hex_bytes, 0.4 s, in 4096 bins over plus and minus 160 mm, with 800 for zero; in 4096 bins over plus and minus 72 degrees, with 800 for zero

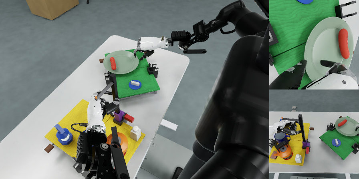R 15 636 757, -56 82 -13, -83 -56 5, 25, tips -17 119 199, -18 163 215, -29 117 165, -49 121 160, -70 124 156. L -73 500 392, 59 17 79, -80 0 60, 14, tips 21 112 205, 22 158 209, 30 114 157, 51 119 153, 72 124 149. Camera 697, 0 77 64, 100 0 0

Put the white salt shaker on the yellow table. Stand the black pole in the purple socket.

7FF7DC810806801806C4E8008008008008008008008008008008008008008008008727FF811800800800FFF800800800800800800800800800800800800800800800
